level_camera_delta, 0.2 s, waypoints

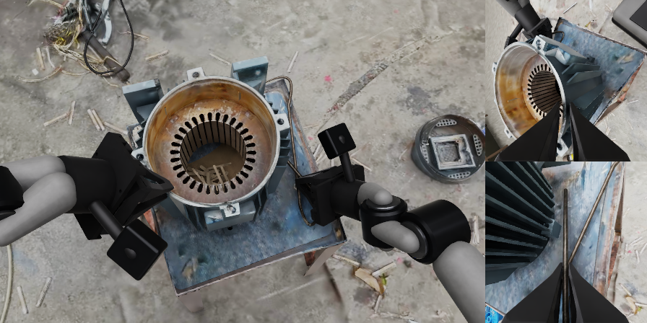R 117 689 162, -55 74 39, 82 37 45, 8. L -88 506 111, 59 80 14, -57 53 -62, 13. Camera 713, 2 96 28, 100 -2 0

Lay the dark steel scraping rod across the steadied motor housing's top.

R500500500500499501492 L500502500499500500487
